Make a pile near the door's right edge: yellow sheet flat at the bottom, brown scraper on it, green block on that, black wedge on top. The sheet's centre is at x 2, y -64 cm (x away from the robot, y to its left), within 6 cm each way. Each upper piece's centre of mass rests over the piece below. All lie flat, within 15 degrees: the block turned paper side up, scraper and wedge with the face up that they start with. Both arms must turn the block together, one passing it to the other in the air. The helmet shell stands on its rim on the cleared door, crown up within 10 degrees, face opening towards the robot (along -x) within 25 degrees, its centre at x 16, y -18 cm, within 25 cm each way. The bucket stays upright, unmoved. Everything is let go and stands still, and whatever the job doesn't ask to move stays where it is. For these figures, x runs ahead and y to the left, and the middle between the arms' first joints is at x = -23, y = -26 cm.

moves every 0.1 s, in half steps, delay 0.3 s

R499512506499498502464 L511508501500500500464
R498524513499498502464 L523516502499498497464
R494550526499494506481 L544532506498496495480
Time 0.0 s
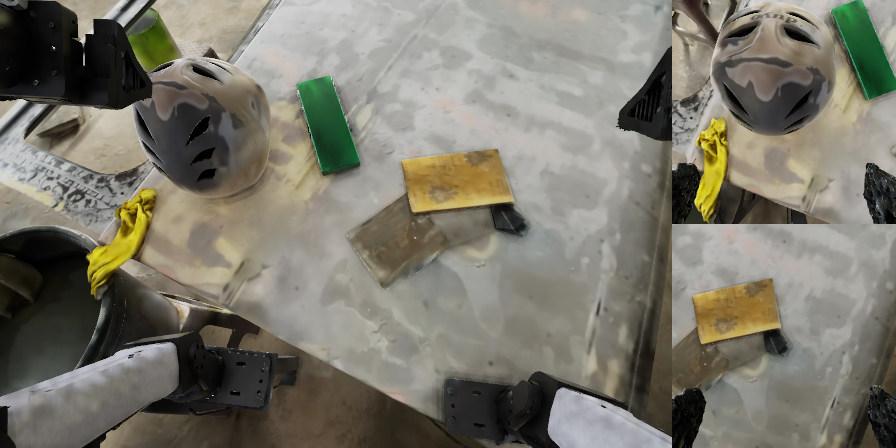C568 R572566300502590544599503490094 L436562315505587548599501489094

R492566536500492509500 L560538509501492494500
R491556538502490510500 L551528509504490495500
R486554547506488510500 L550524511509486495500
R486558553507486512500 L550524515511484496500
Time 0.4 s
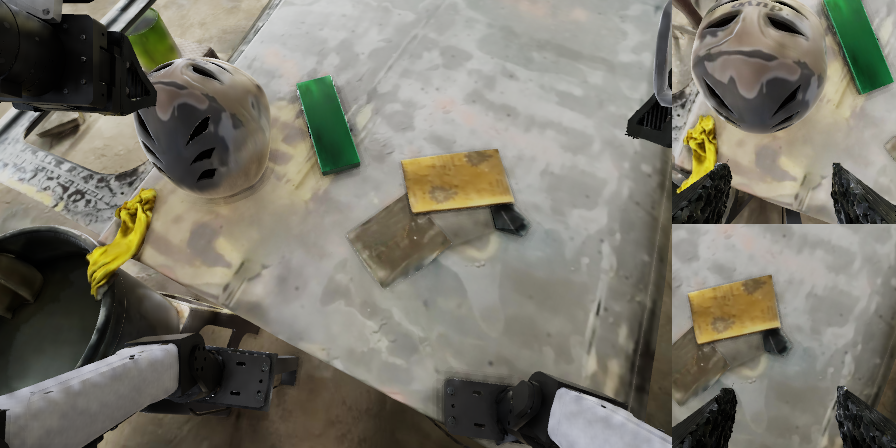C568 R573573302500591541599504489059 L443569315508590543599498487058

R482574556505486513500 L561532516510484494500
R484560548505488513500 L548522516510486494500
R483558549507486512500 L546522520510484494500
R482558551509486513500 L552524521510484494500
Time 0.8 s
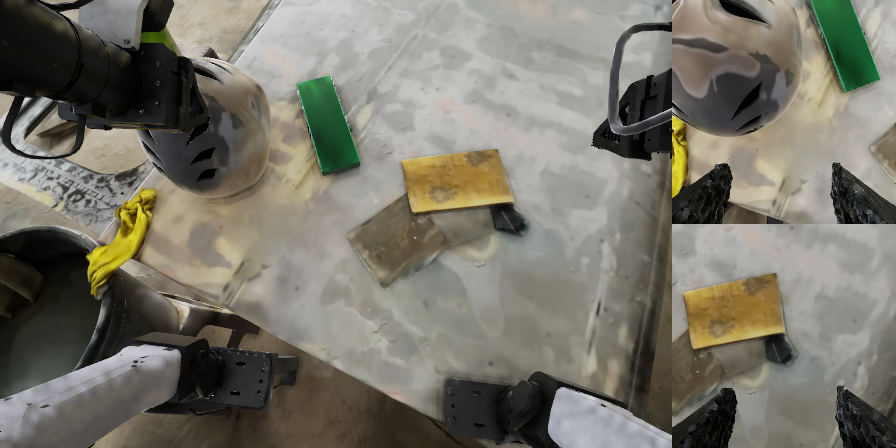C568 R572584307495592540599508493059 L454576316509590542599496488058

R480570555506486514500 L566534519508484493500
R482558547505486513500 L551528518507486495500
R481558549506486514500 L549532523507484495500
R480560550506486514500 L552538525507484495500
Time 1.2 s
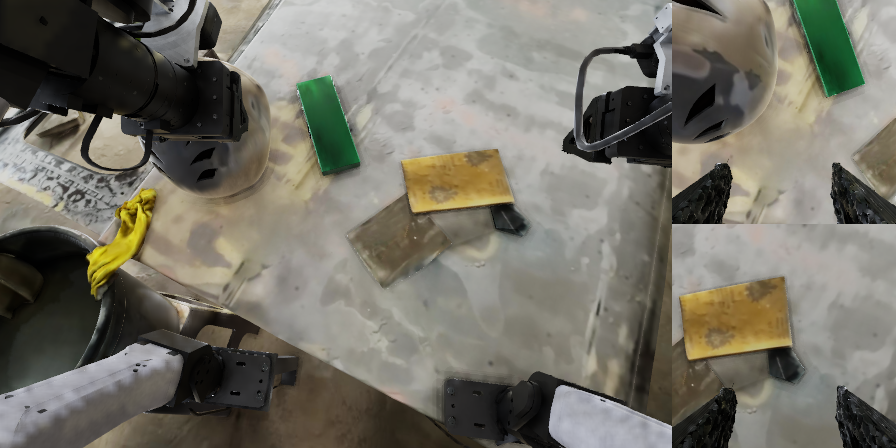C568 R571594312490591540599513496059 L463582316510590543599494490058

R478574551506486516500 L567550523505484494500
R479562543505488513500 L554540522504486495500
R478558541505488513500 L552536525505484494500
R479552543506486514500 L556538527508484493500
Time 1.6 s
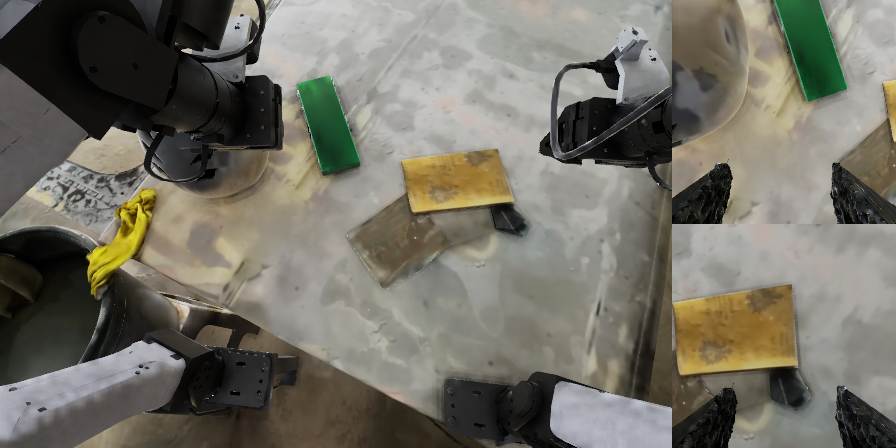C568 R571605319484591539599517500059 L473588317511589543599491493058

R478562545506486516500 L568546524506486492500
R479556534504488515500 L555540520504488495500
R478546527503490512500 L556538522505486494500
R479534525506490512500 L558540523508486493500
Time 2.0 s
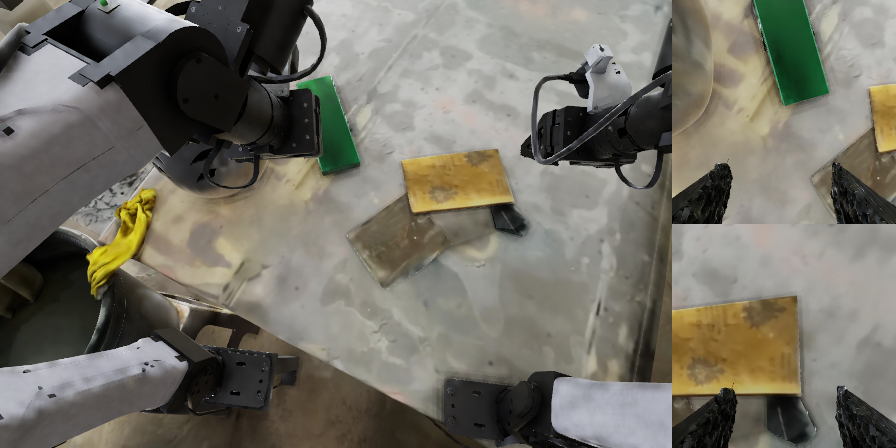C568 R570614325479590539598521504059 L483595318512589544599488497058

R479534525506490512500 L570548520506486492500
R479532516501490512500 L556542518504488495500
R480524508499492511500 L557540521505486494500
R480516504500492509500 L558540521508486493500
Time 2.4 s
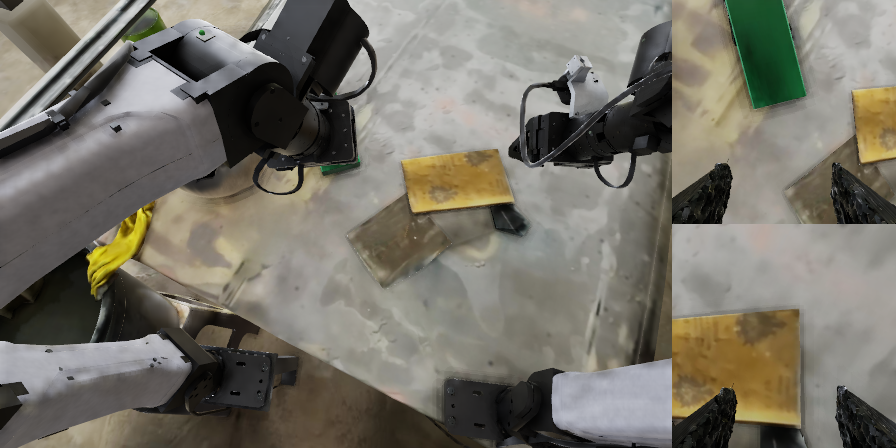C568 R569620329476588540597524506059 L493601320513589544599485500058

R480510504500492509500 L569546522508488493500
R481510502500492509500 L558540519507490495500
R482510500500494509500 L557538521506488492500
R482508500498494508500 L560534522509488491500
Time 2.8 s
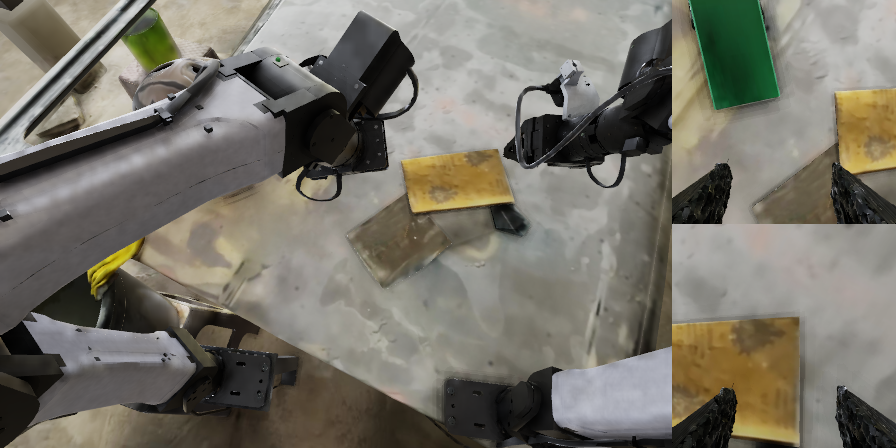C568 R569622330475588540597525507059 L502609321515588545598482503058

R483508498498494508500 L565534522509488491500
R481508498498494508500 L560528522509490491500
R484508497498494508500 L552516525509490491500
R488504497499496506500 L549502528511490490500
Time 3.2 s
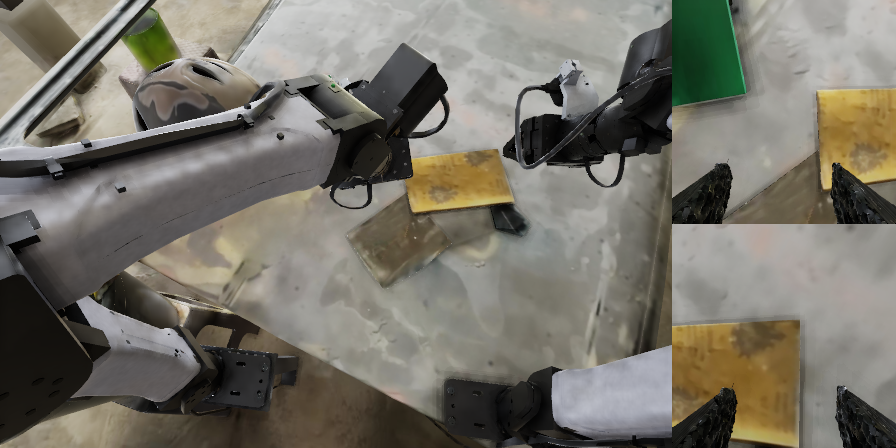C568 R569623330474588540596525508059 L511617321515588544598480505058

R493502497 L544496528511490490500
R497502496 L538498523511492492500
R499502497 L533500520509494495500
R500504496 L528498520509494495500
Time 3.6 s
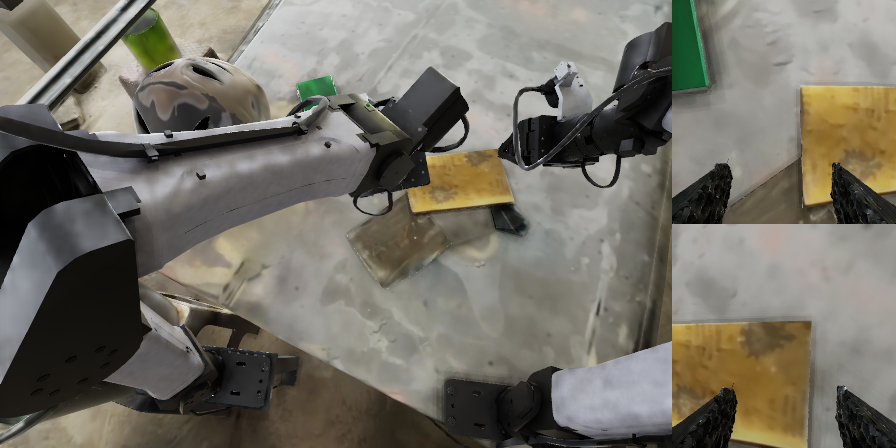C568 R567623331470587539595528510059 L517621322517588545597478508058

R500504496 L526496519509494495500
R500502496 L524496518507494495500
L526498519506494496500
L524498518508496497500
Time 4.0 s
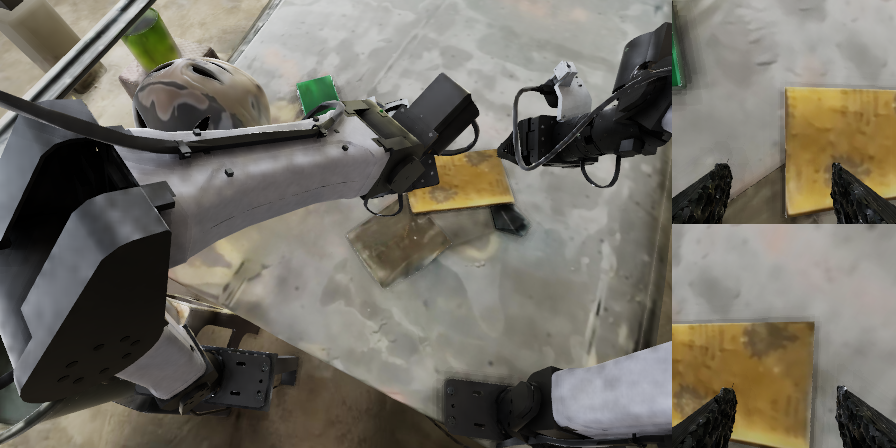C568 R567624330469587539595529510059 L520623323518587546597476509058

L519496516507496499500
L514492513507496499500
L511492514507496499500
L511492514507496499500
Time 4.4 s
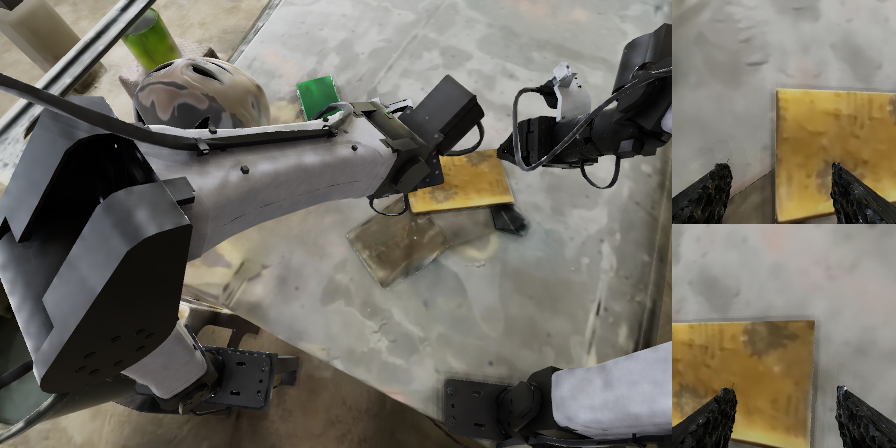C568 R567624330469587539595529510059 L522624323518587546596475509058

L511492514507496499500
L509492513505498498500
L506496510
L502498505
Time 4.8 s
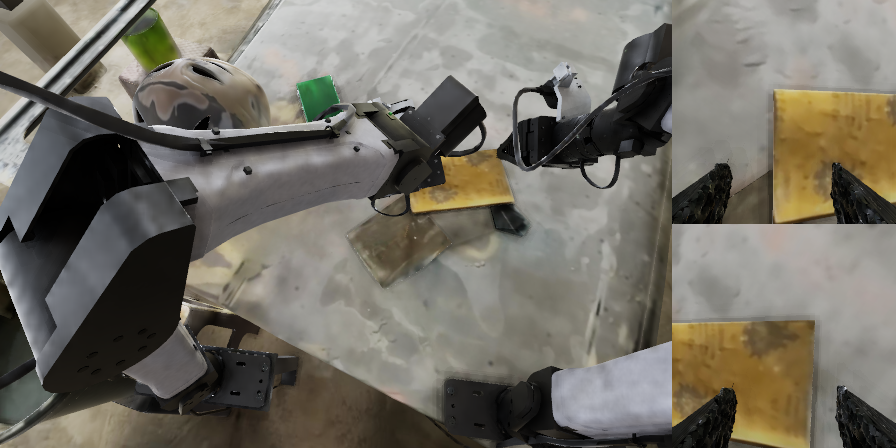C568 R567624330469587539595529510059 L522624324518586547596474510058

hold
hold
hold
R503506499501500498484 L501506498500500500484
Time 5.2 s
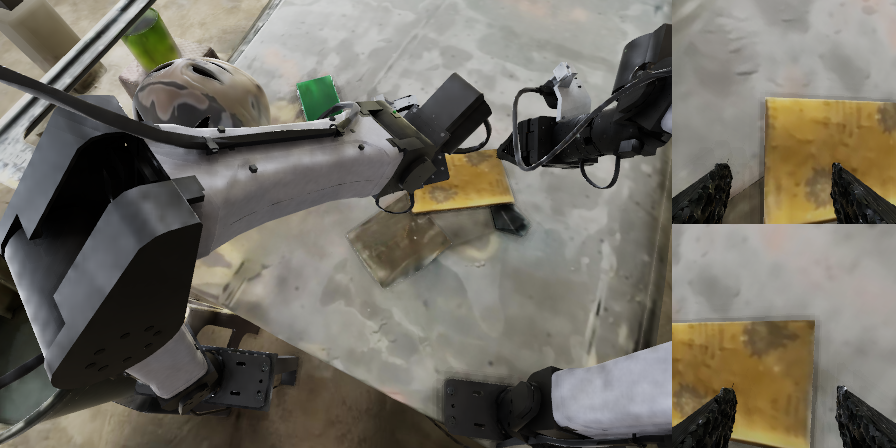C568 R567624330469587539595529510059 L523623325518585549596474510058

R501512498501500498484 L501512498500500500484
R501526498501500498491 L504526495499500502491
R502532501 L504540491
R505524509 L503538490
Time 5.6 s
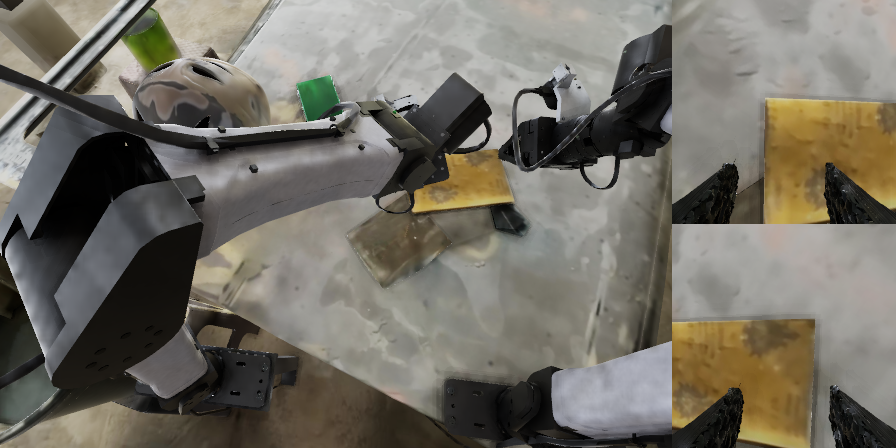C568 R566625329469587538595529510043 L523623325519585549596473510043

R506526514506500496500 L499540488
R507524517506500496500 L494540488
R507524517506500496500 L492544485
R506522514506502496500 L490544484
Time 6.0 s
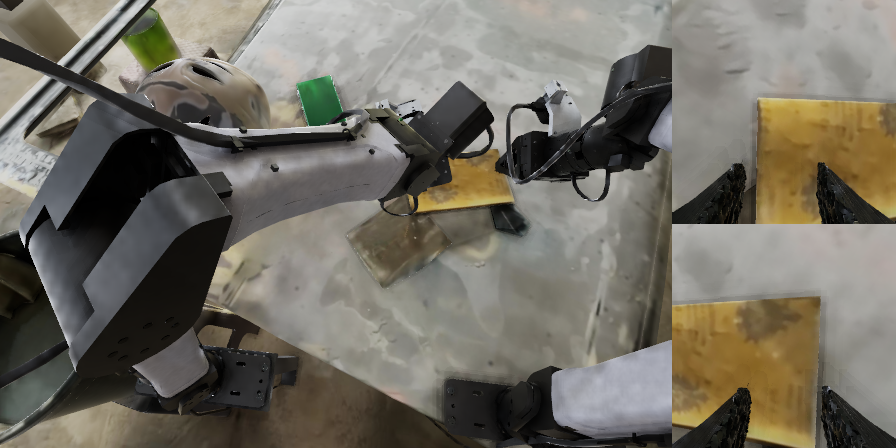C568 R566629327468588536595530509043 L526626326519584550596473509043

R507518517508502497500 L488542483
R507516517508502497500 L487538485
R507518519508500497500 L487538485
R507512517506500496500 L487534485
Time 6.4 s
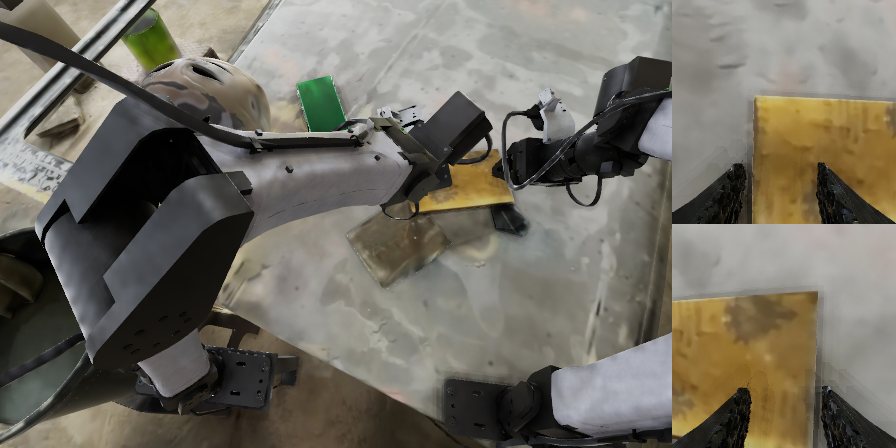C568 R566633326468588536595530509043 L526629326519584550596472510043

R507510517506500496500 L487534485
R507508517506502496500 L485532484
R506506516506502496500 L485530484
R506506514506502496500 L484528483496500505500
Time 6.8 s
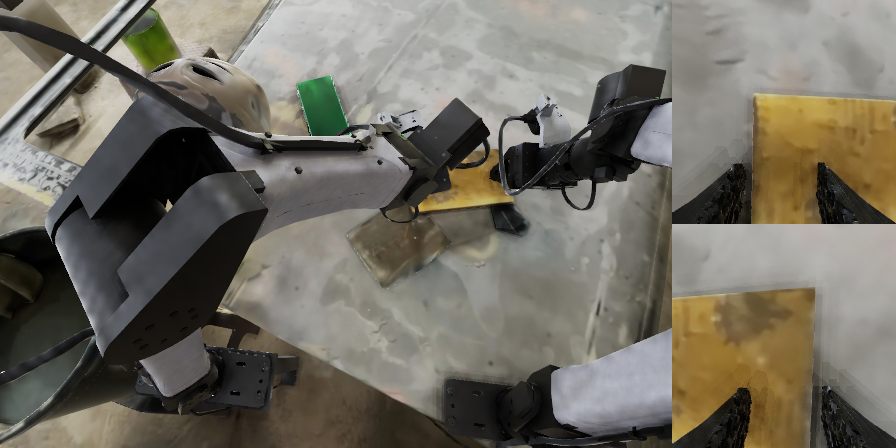C568 R566635327469588536595530509043 L527631326520584550595472510043

R506504514505500498500 L484526483496500505500
R506504512 L484526483496500505500
R506504512 L484524483496502505500
R506504512 L486518487496502505500
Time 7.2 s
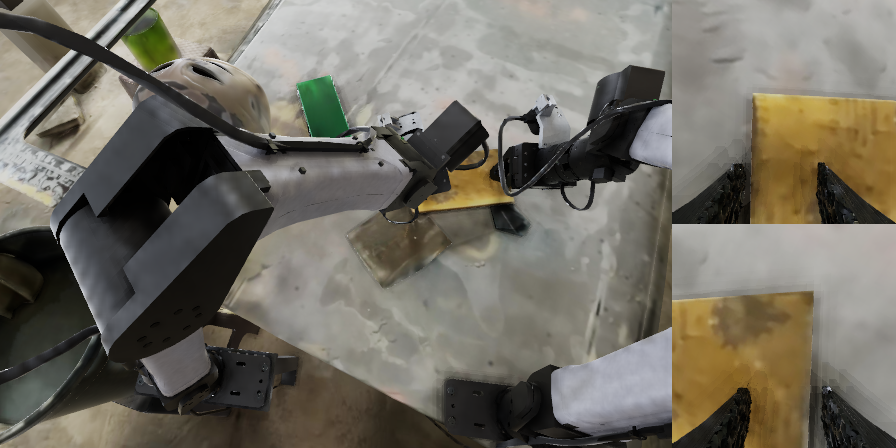C568 R566636327469588537595530510042 L527632326520584551595471510043

R504504511 L493508492
R503504508 L495508493
R503504504 L495508493
R502504501 L495508493
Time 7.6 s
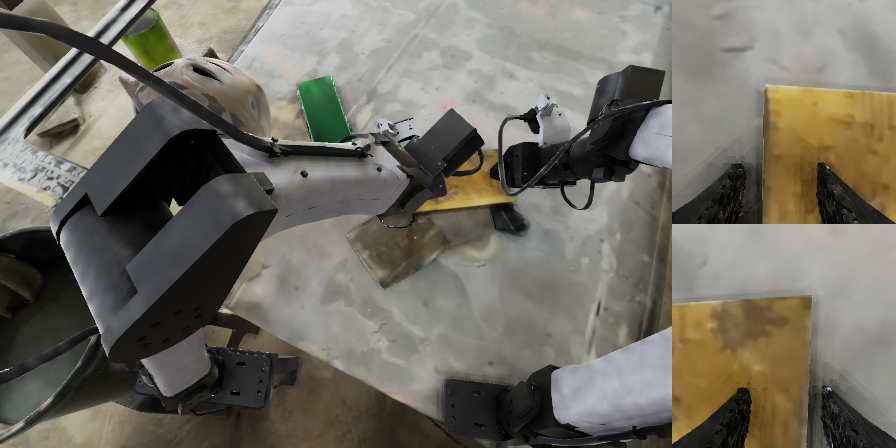C568 R566636328469587538595529510042 L525634325519584550596473510043

R502504501 L495508493
R501504498 L495508493
R501504498 L495508493
R501504498 L495506493
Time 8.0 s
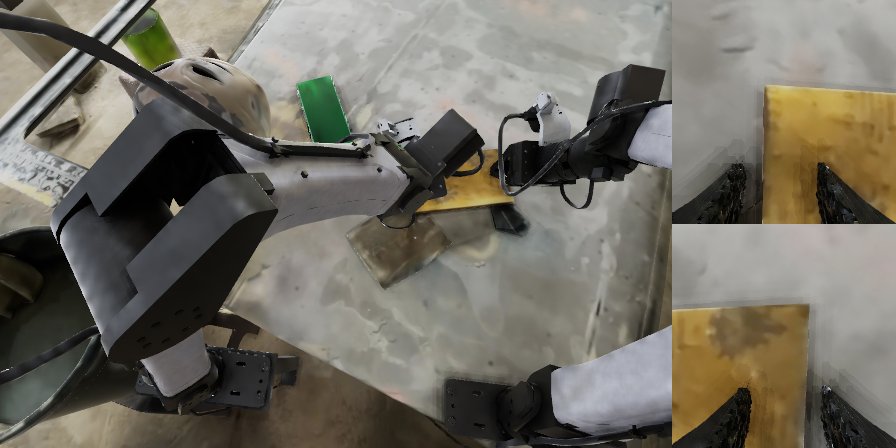C568 R566636329469587539595529510042 L525634325519584550596473510043

R501504498 L495506493
R498504499 L499504493
R495504497 L501504494
R490504497 L505504494
R486504498 L510504494
R480504495 L516502494
R476504491 L522500495497502501500
R474504485495500502500 L530496497497502496500
R469504481493500505500 L535492497498504495500
R466504475490498506500 L540486499498504490500
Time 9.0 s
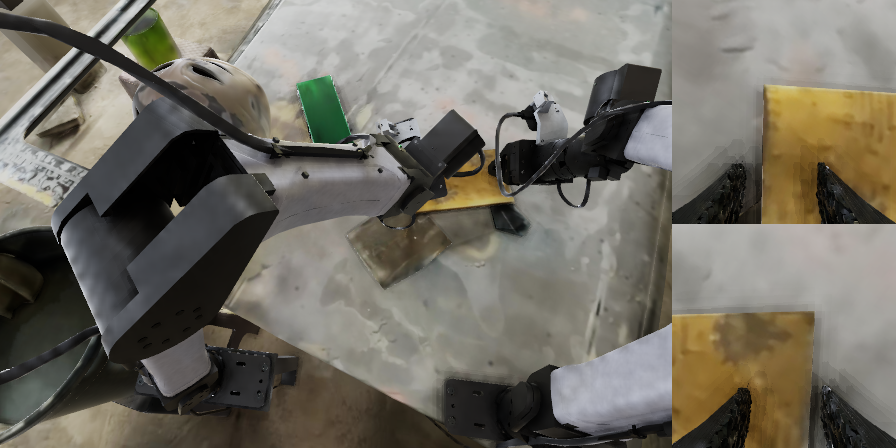C568 R565636330469586541595528512042 L526634325519584551596473510043

R459506469489498510500 L547480500498506486500
R454506467487496514500 L552474503500506482500
R448506464486494515500 L561468503501508479500
R445502462485492517500 L566460505502508477500
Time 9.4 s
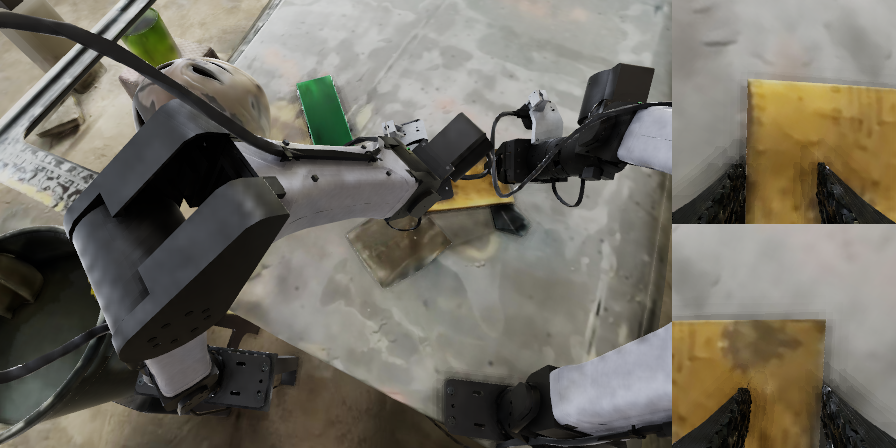C568 R564636331469586542595528512042 L528634324519584551596473509043

R439498460484492519500 L571452505502510472500
R439482460484492519500 L573438504502510472500
R439468460484492519500 L573424504502510472500
R439444460484492519500 L572402503502510472500
R441422461486492520500 L572382503505510471500
R443406466488492521500 L573370504506510469500
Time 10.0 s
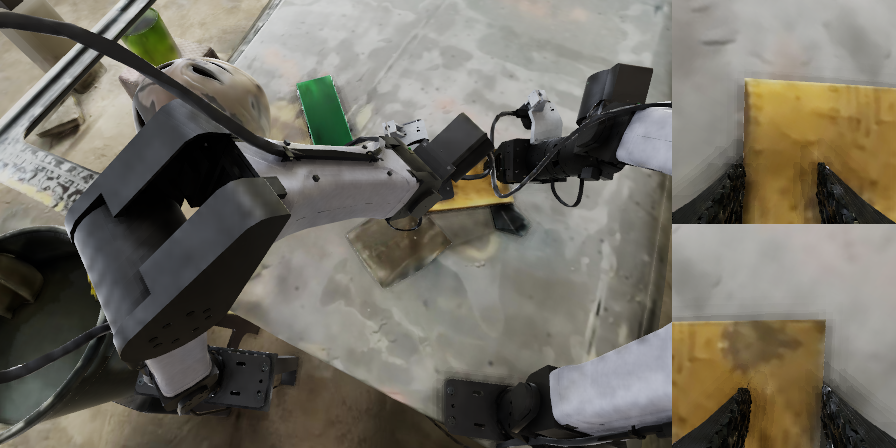C568 R563635331469586542595528512042 L528634324518584551596473509043

R446412474493492519500 L577374506508510466500
R445412476496492518500 L577366506509510462500
R444432473495492520500 L575378505509510462500
R446434474495492520500 L577380506509510462500
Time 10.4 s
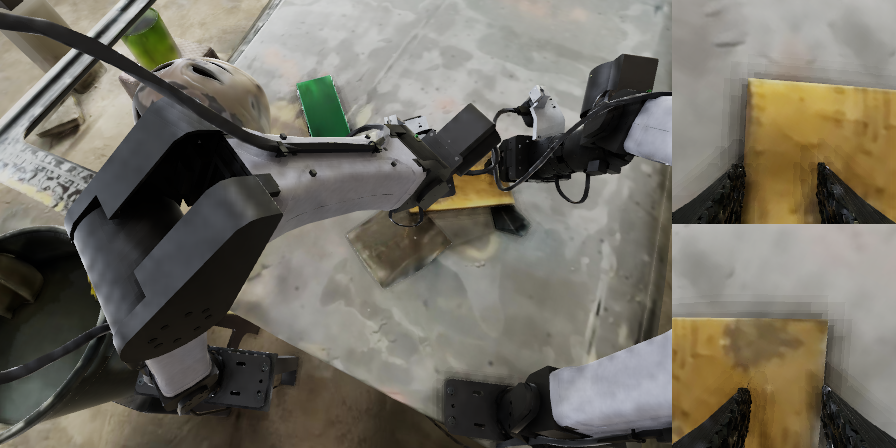C568 R563630329469587538595529511042 L527631324515586548597478510043

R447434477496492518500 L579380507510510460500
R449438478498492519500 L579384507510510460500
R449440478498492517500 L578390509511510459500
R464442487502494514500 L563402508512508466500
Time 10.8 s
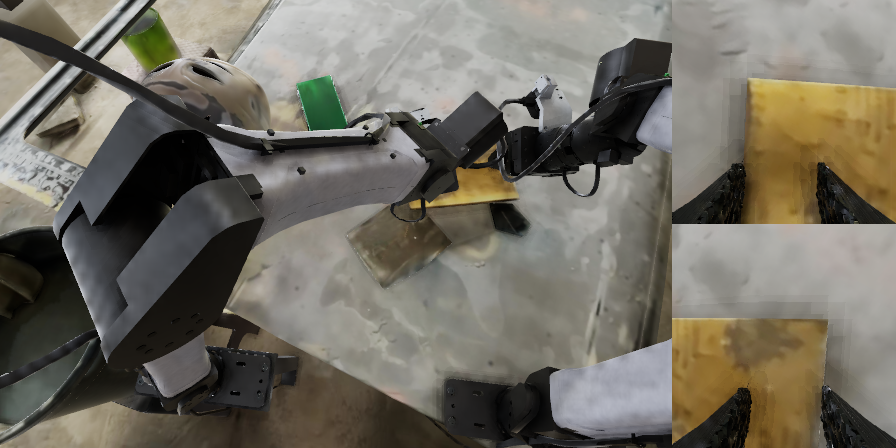C568 R562627329468588536595530511042 L527628323514587547597479510043

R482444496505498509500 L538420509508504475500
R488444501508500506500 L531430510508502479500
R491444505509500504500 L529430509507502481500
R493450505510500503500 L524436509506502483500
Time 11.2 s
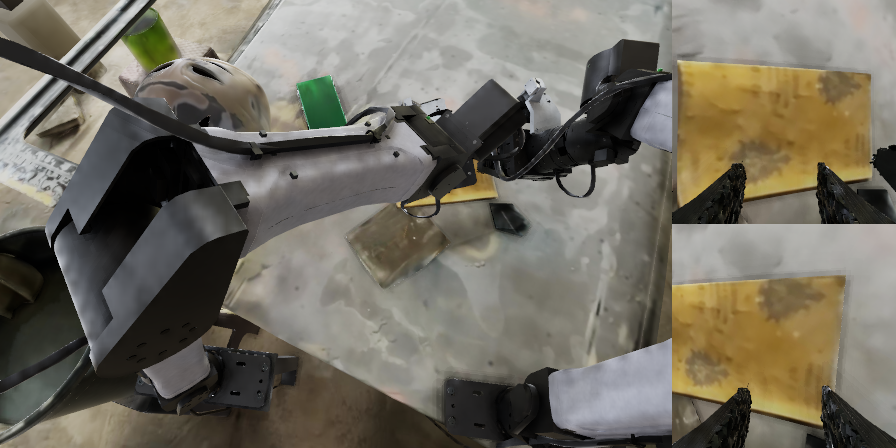C568 R557627325461587531592536513042 L533623323524584548595470506043

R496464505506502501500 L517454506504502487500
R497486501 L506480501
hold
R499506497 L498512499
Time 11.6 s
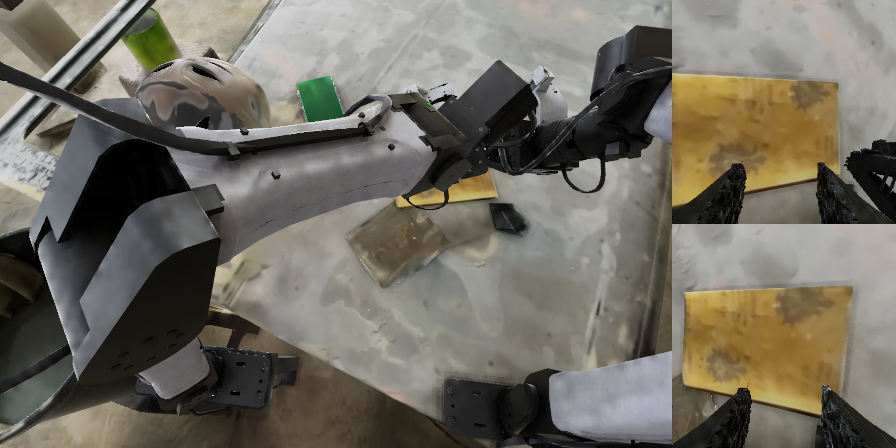C568 R556620326460585535592537515042 L537613324531580551592461504043

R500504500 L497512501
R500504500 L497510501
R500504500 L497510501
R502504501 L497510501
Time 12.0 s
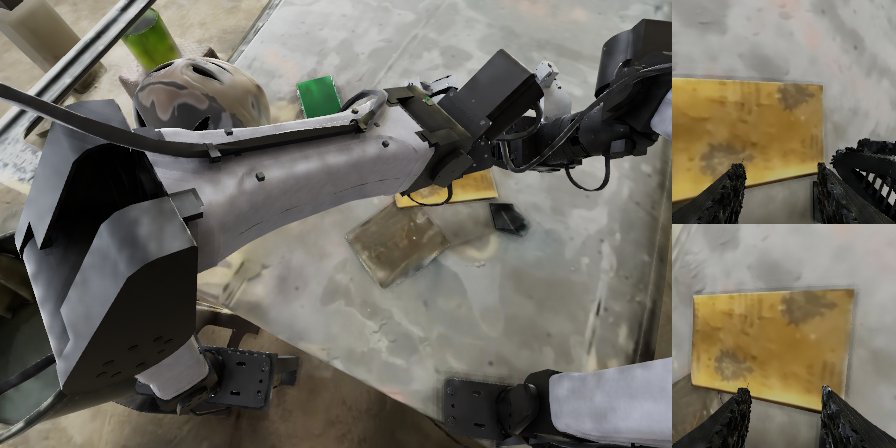C568 R555619326460585534592538514042 L538613324533580551592460504043

R502504501 L497510501
R502504501 L498510499
R502504501 L498510499
R503504499 L498510499
R501504498 L498510499
R501504498 L498510499
R501504498 L498510499
R501504498 L498510499
R501504498 L498508499
R501504498 L498508499
R504508502 L490514502500498504500
R507510503 L481518502499498506500
R514518509500502496500 L462530504499498511500
R519526516502504492500 L445540504499496515500
R526534524503506490500 L426546511499496520500
R533542529503508488500 L415542519501496521500
R530540525503506488500 L431522520506496516500
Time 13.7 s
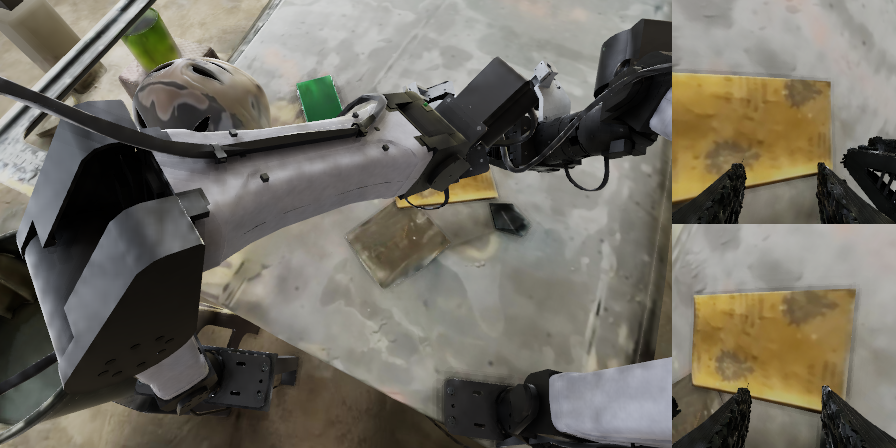C568 R556619326461585535592537514042 L535617323530582549593463505043

R529542523503506488500 L440516518507498512500
R526544519503506490500 L450508516510500511500
R525546517502506492500 L455506516511500510500
R521552512499506493500 L463504518510498507500
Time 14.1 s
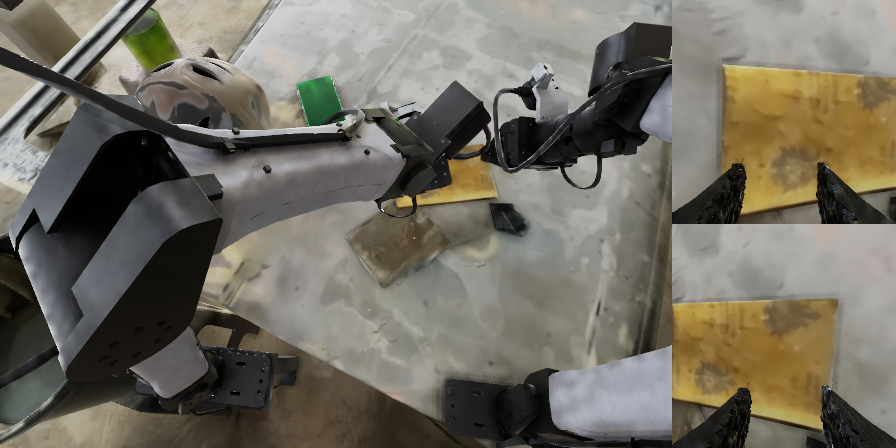C568 R558623329465586537594533513042 L524627324521586546596472509043

R518550509501504494500 L472500517511498505500
R516548508501504494500 L479500516511500505500
R515540505500504496500 L480498515509500504500
R514538507 L481500513509498504500
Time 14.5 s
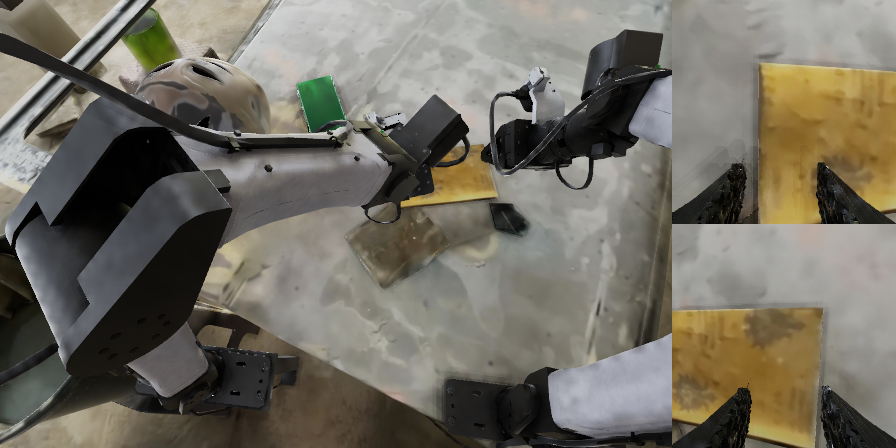C568 R560627331467587537594531512042 L519632324518587546597475509043

R513536504 L482504514506498505500
R511540501 L483508512506498505500
R512538499 L483508512506498505500
R512536499 L480514508505498507500
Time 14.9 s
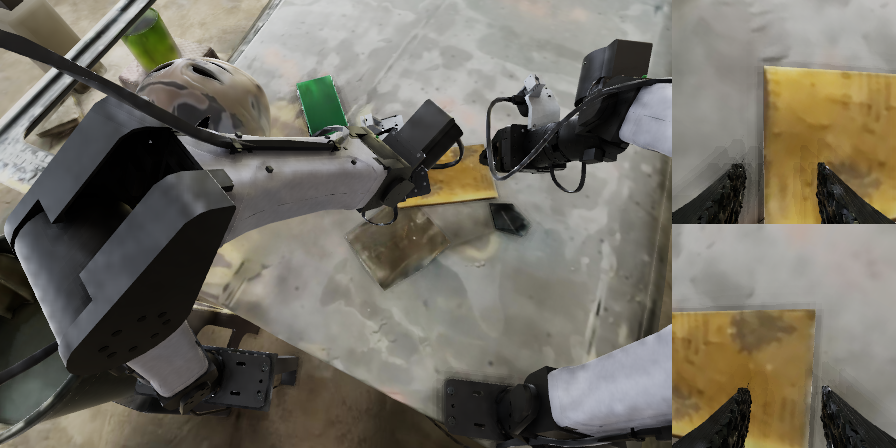C568 R560630332468587538595530512042 L519633325519586547596475508043

R511534501 L480516508505498509500
R511530501 L480514508505498509500
R512528499 L480510508505498509500
R510524498 L480506508503498508500
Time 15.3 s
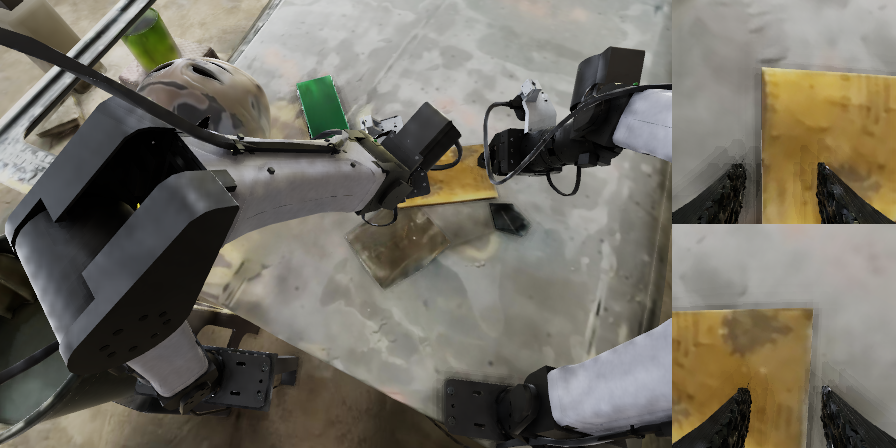C568 R560633332468587538595530512042 L519634325519585548596474508043

R510524498 L481506507503500508500
R511524496 L480506506502500510500
R511524496 L482506505503498508500
R509520495 L486506502501498507500
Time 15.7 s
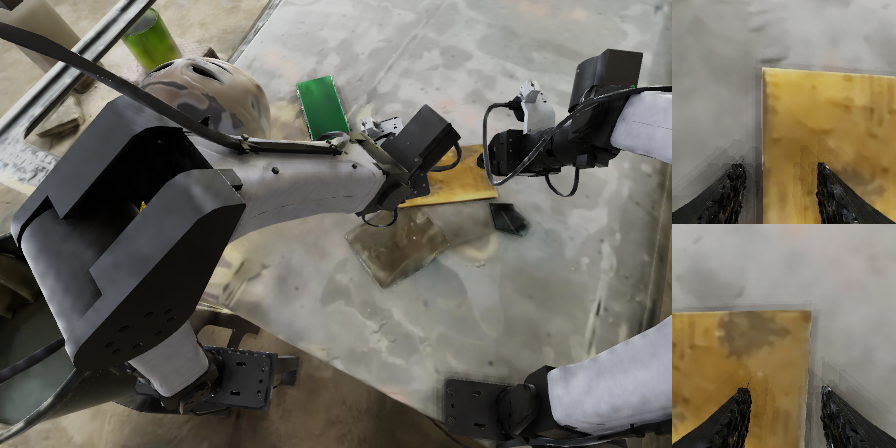C568 R560633332468587538595530512042 L519634325519585549596474508043

R507512499 L489506499
R506506501 L492504498
R505506498 L495504497
R505506498 L495504497
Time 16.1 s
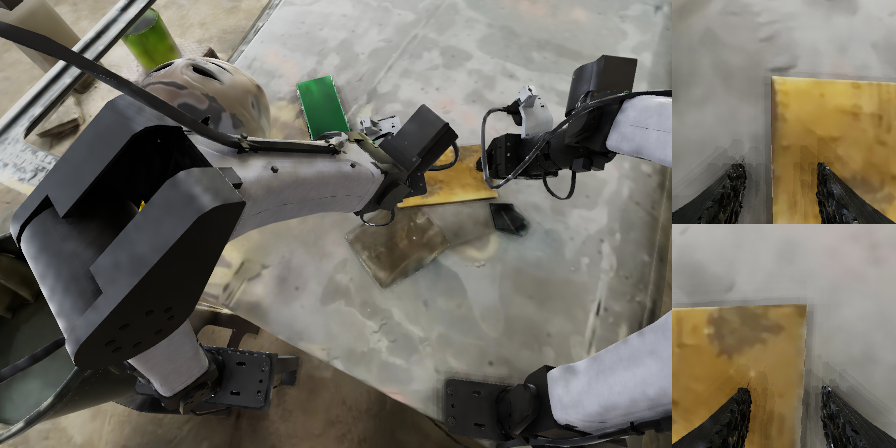C568 R561635332469587538595529511042 L518635326517585551597476508042

R504506497 L495504496
R502506496 L495504496
R502506496 L495504496
R502506496 L495504496
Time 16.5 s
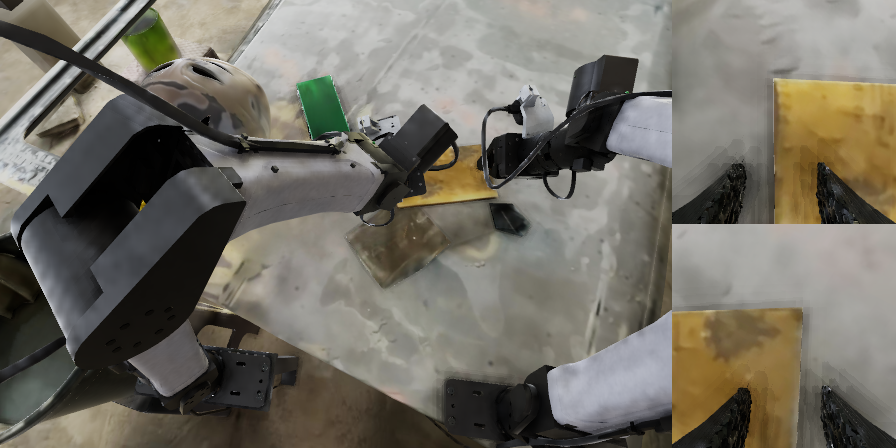C568 R561635332470587539595529511042 L518635327517584551597476508042

R502506496 L495504496
R502504496 L495504496
R502504496 L496504498
R502504496 L496502498
R502504496
R500504496 L501502498
R497504496 L503502499
R492504494 L507500499
R487504494497500501500 L511500501
R479504492496498503500 L517500502501500498500
R474504490 L523498502
R470502488496496503500 L530496503500502496500
R464502487497494505500 L535496501
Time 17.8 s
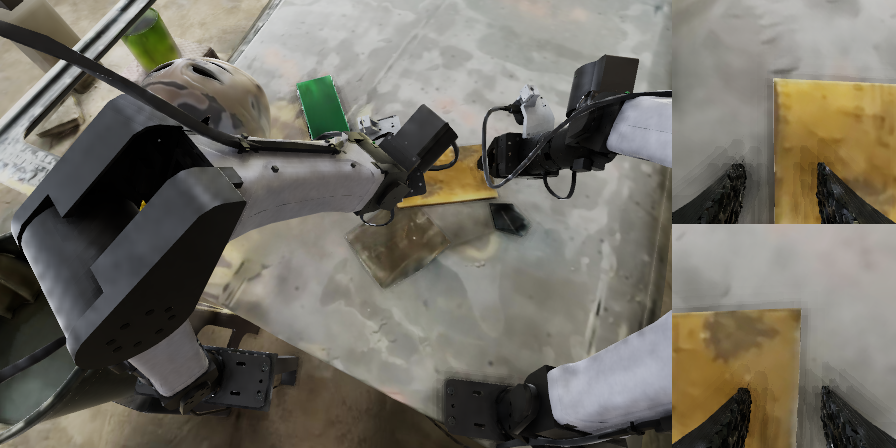C568 R561635333470587539595529510042 L518635327516585551597477508042

R459502485495492506500 L538494500501502494500
R453502482495492506500 L542492500503504490500
R450502480494490508500 L545488499502504487500
R447504477492490512500 L551486500503506484500
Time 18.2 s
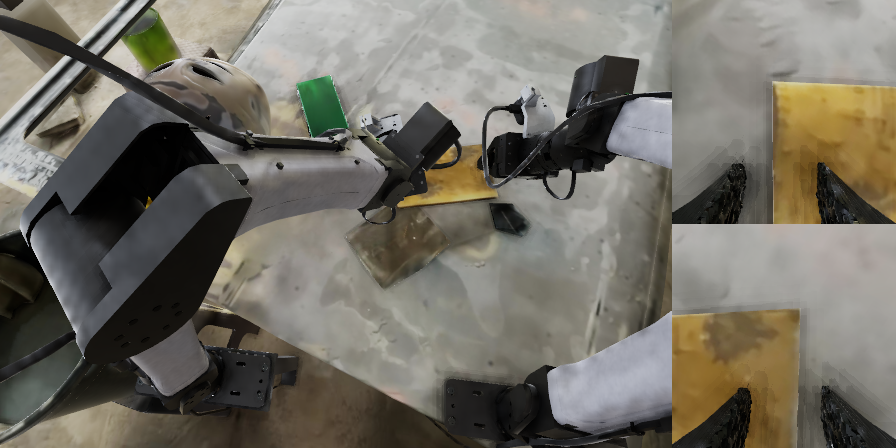C568 R561635333470587540595529509042 L518635327515585551597478508042

R446504474491488514500 L558482499502506481500
R442502472490488515500 L563480499503508479500
R441502471490488515500 L569476500505508476500
R439502471491486518500 L572472499503510475500
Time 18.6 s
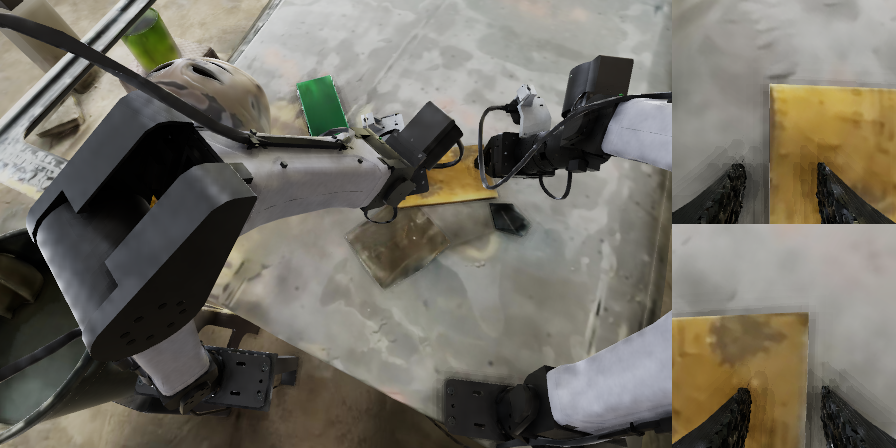C568 R560635333470587540595529510042 L518635328515585551597478508042

R443502470490488517500 L571472501504508473500
R446502470490488517500 L573470500504510473500
R446504470490488517500 L577466501505510471500
R446504470490488517500 L575466501507510472500
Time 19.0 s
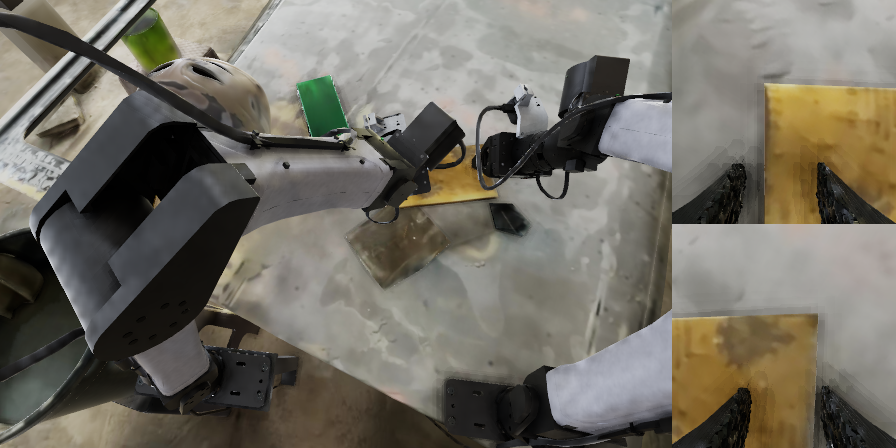C568 R559635333469586540595530510042 L519635327515585551597478508042

R446504470490488515500 L574464502507510472500
R448504470490488515500 L574464502507510472500
R448504470490488515500 L570464502506508474500
R448504470490488515500 L567464503506508474500
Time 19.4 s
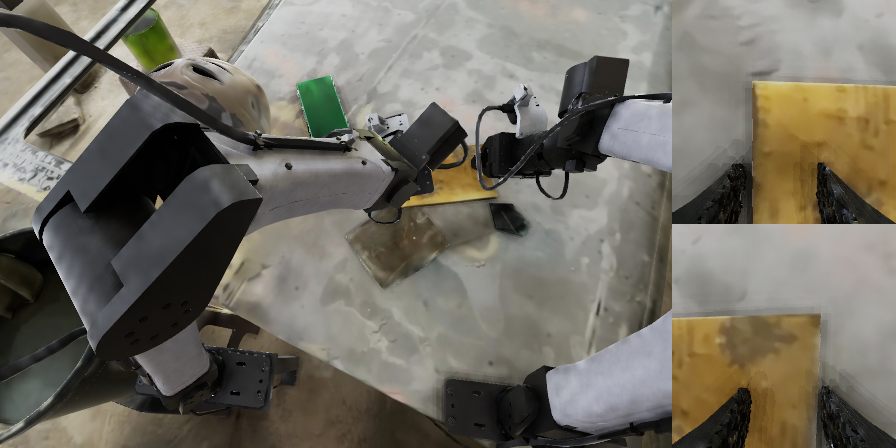C568 R558635333468586540595530511042 L521634327518584551597475506042

R448504470490488515500 L564464504506508474500
R448504470490488515500 L564464504506508474500
R448504470490488515500 L564464504505508476500
R448504470490488515500 L563464503507506477500
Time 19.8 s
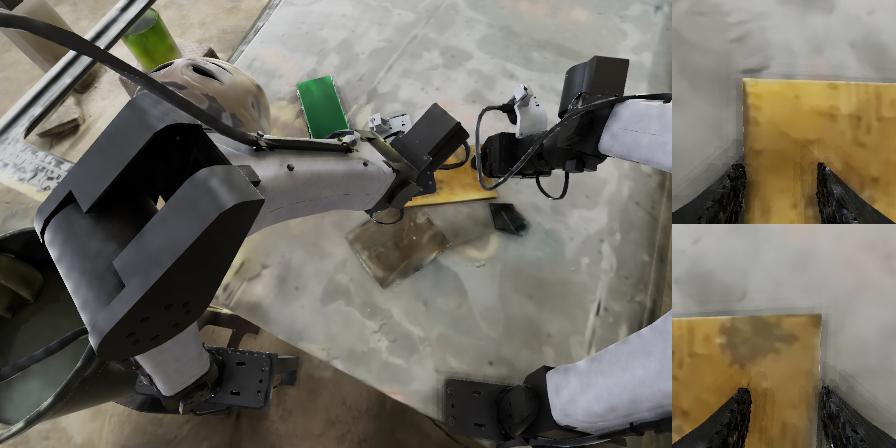C568 R558635333468586540595530511042 L522634327519584551597475506042

R448504470490488515500 L559464506507506477500
R448504470490488515500 L557464505507506477500
R448504470490488515500 L557464505506506478500
R448504470490488515500 L555466506508506479500
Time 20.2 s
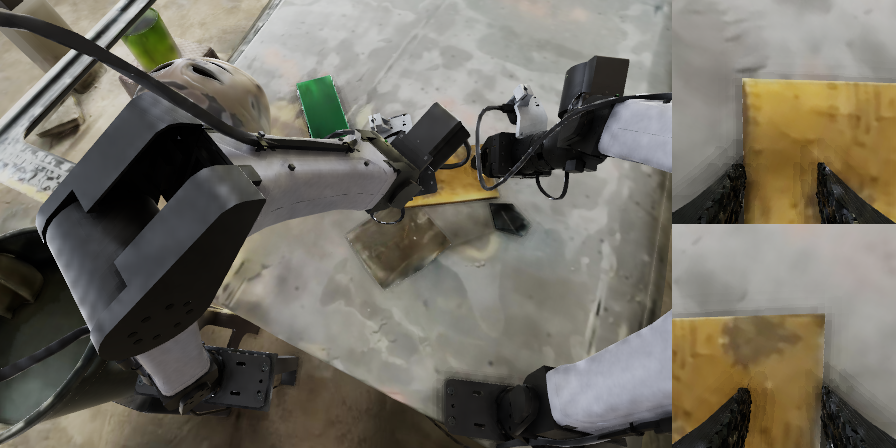C568 R558635333468586540595530511042 L523634327520584551596474506042

R448502470490488515500 L555464506508506479500
R448500470490488515500 L555464506509508478500
R448494470490488515500 L555456506509508478500
R448486470490488515500 L555450506509508478500
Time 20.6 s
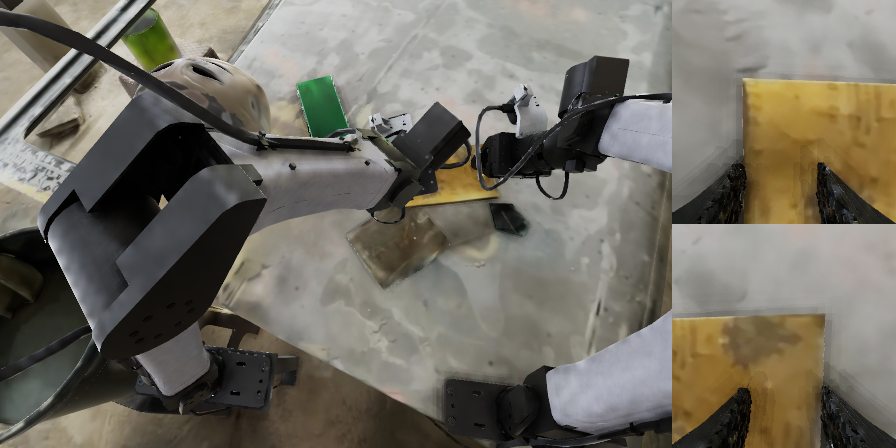C568 R558635333468586540595530511042 L523634327519584550596474506042

R448468470490488515500 L554432504508508479500
R448450470490488515500 L554416504508508479500
R448428470490488515500 L551396505509506478500
R447408472492488516500 L548380506509506476500
R443394479497488516500 L546374506510506474500
R443386488502486519500 L546368506510506474500
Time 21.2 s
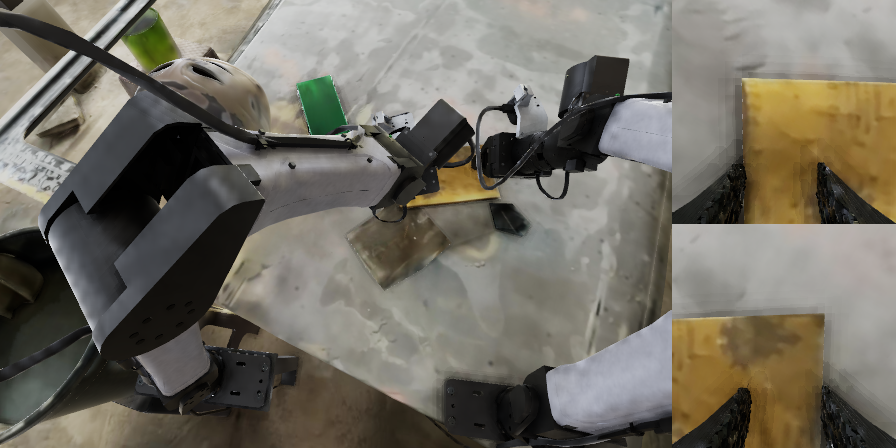C568 R559635332469587537595530509042 L523633326518585549597476506042

R443400490505486518500 L547382505511506472500
R442416487504486520500 L543400503510506474500
R441430485504486520500 L544416501510506474500
R441432489504486520500 L543422503510506474500
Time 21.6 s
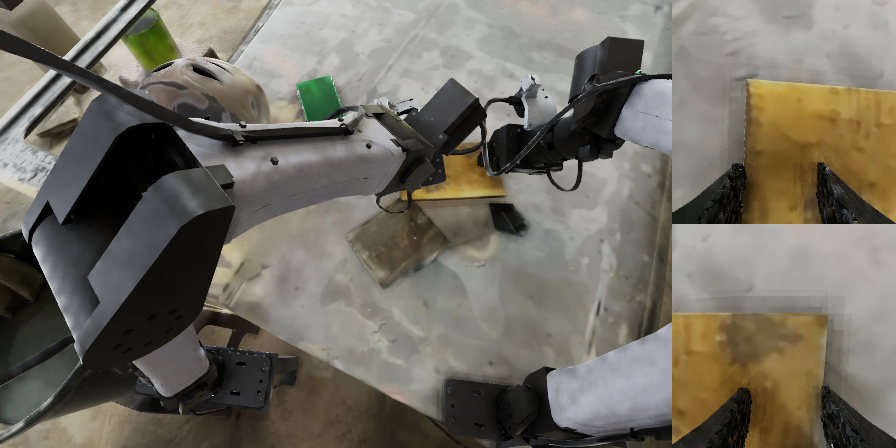C568 R559628331470589535595529508042 L523625327517586549597477507042

R443430495508486520500 L545424504511506472500
R443430499509486518500 L547422505513506473500
R443430499511486519500 L547422505513506473500
R443430499511486519500 L547422505513506473500
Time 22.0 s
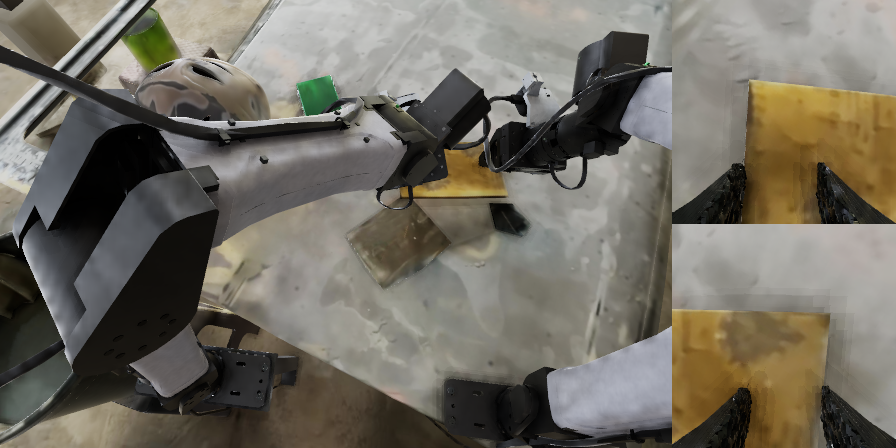C568 R559628329470590532595530507042 L523624327517586548597477507042

R445436500511486519500 L547428505510506474500
R444446497508486520500 L545436504509506476500
R444452495507486519500 L545442504509506476500
R444452495507486519500 L545444504509506476500
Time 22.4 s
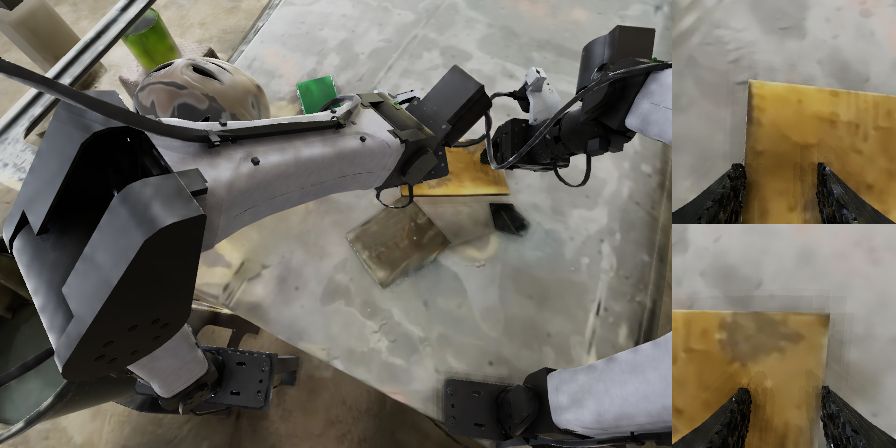C568 R559626330470589534595529507042 L523622327518585549597476507042

R444452495507486519500 L545444504509506476500
R449450491506488520500 L551442500509508476500
R456448485506490520500 L557440496509510476500
R474442472506494520500 L576434485509514476500
R491438458506498520500 L592428475509518476500
R507438444506502520500 L608430465509522478500
